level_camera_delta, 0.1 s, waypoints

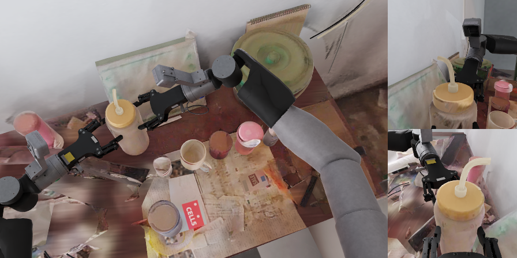R -142 734 338, -87 40 -28, -30 0 95, 60. L -220 735 294, 74 14 66, 67 0 -74, 60. Camera 933, 0 93 38, 100 0 0

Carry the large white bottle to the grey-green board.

R498510496500500500496 L507512500500502500496
